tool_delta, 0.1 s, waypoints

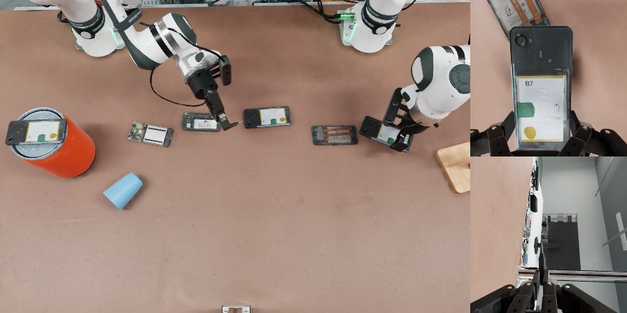R -44 817 383, 47 7 -88, 4 -100 -6, 10. L 520 996 413, 0 100 0, 44 0 90, 76. Camera 1047, -2 94 33, 100 2 0

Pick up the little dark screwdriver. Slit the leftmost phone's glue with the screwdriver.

R501502502500502501490 L475506542500500501468
